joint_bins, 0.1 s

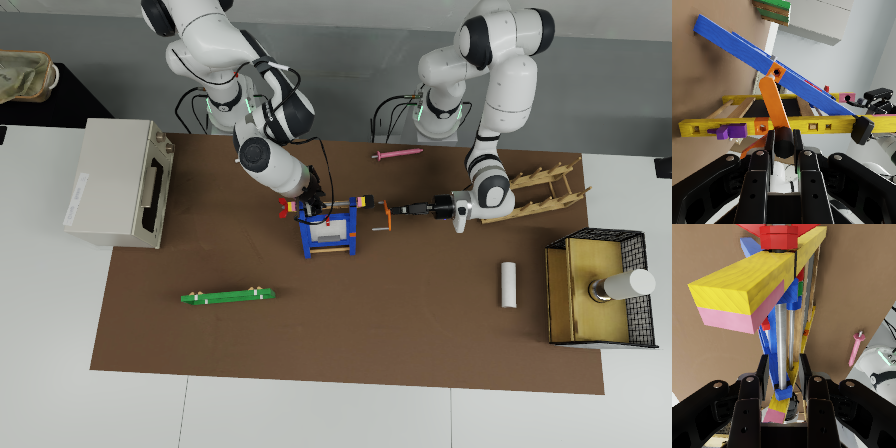R joints 11 3 18 -100 20 109 109, 490 -14 306, -3 34 -94, -100 -10 0, 31. L joints 15 11 -7 -140 -84 89 46, 464 204 155, 11 -99 -1, 26 2 96, 20. Camera 875 42 1449, -27 -1 -96, -4 100 0

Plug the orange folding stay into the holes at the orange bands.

128 128 128 128 128 129 128 92 128 128 128 128 128 128 128 0
